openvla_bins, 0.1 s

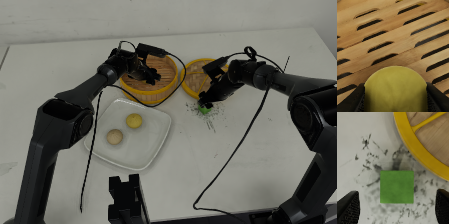R 136 -42 836, -24 28 93, 81 -47 35, 61. L -80 -131 924, 21 8 98, 93 31 -22, 45. Camera 721, 0 -59 -81

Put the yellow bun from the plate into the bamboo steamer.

128 129 130 128 128 129 153 128 129 130 127 128 128 18
